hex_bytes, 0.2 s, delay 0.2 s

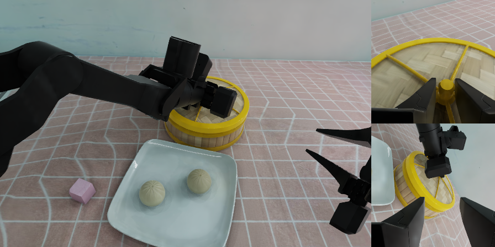R 211 272 242, -62 25 74, 39 -72 57, 31. L 63 363 496, 48 46 75, 84 -1 -54, 13. Camera 475, 2 70 72, 100 -3 0

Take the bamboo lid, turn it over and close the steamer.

800800800800800800A3D80F7FD7F18067EA80E987
